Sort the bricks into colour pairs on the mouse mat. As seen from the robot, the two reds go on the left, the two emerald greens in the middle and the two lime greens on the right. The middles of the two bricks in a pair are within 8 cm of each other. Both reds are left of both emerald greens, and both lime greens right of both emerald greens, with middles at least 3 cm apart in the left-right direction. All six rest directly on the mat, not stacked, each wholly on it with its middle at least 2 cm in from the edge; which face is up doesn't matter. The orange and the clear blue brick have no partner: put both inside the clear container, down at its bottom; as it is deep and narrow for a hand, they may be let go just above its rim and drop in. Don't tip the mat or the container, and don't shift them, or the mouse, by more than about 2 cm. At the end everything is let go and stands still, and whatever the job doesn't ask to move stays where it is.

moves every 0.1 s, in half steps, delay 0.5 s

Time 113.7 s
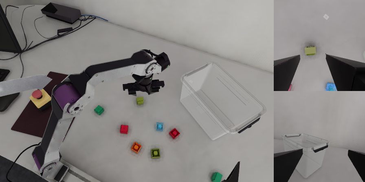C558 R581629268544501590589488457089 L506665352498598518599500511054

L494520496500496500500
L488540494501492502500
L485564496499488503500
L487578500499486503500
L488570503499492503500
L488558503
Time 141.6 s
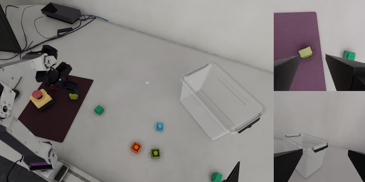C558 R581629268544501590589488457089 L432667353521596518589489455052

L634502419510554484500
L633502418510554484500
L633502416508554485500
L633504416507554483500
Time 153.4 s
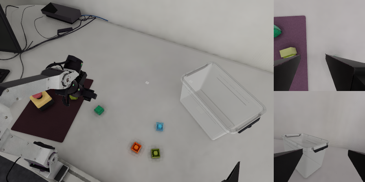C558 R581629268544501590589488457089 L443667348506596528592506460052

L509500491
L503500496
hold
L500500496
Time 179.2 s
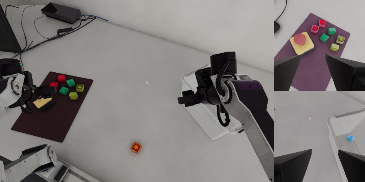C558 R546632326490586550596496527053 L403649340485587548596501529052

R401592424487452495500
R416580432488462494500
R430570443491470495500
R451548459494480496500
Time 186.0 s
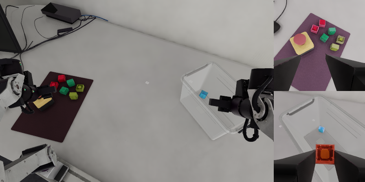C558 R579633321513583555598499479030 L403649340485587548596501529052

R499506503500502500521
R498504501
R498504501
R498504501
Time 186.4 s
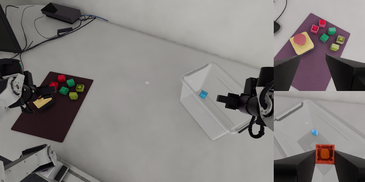C558 R585634323516582555596499473031 L403649340485587548596501529052

R500504500
hold
hold
hold
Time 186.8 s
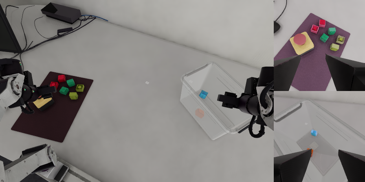C558 R586634324516582555596499472053 L403649340485587548596501529052

R495500485
R490496469
R483490442
R477482425
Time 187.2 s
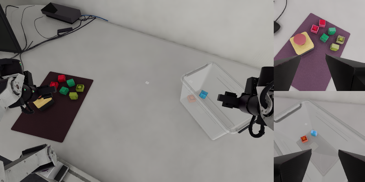C558 R586634324517582555596499472053 L403649340485587548596501529052

R472478409
R470478401
R473482413
R476484427
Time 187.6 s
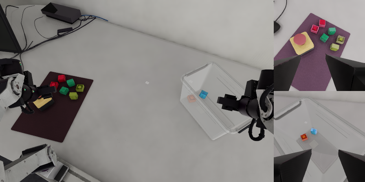C558 R585634319517582554596499472053 L403649340485587548596501529052

R482488449
R487494464
R493496481
R496500491
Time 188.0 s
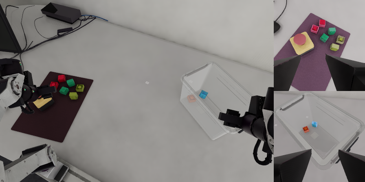C558 R581631305517582555596499471053 L403649340485587548596501529052

R496502495
R496502497
R496502497
hold
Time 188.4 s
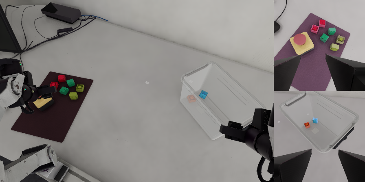C558 R578629296517582555596499471053 L403649340485587548596501529052

hold
hold
hold
hold
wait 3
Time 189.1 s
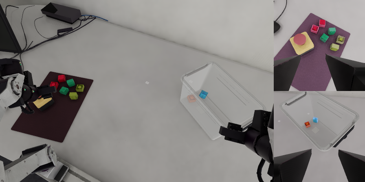C558 R578629295517582555596499472053 L403649340485587548596501529052

hold
hold
hold
hold
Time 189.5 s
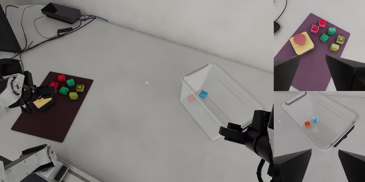C558 R578629295517582555596499472053 L403649340485587548596501529052

hold
hold
hold
hold
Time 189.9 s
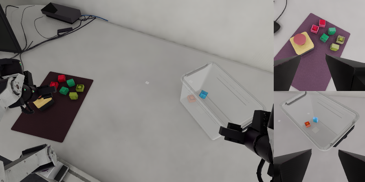C558 R578629295517582555596499472053 L403649340485587548596501529052

done
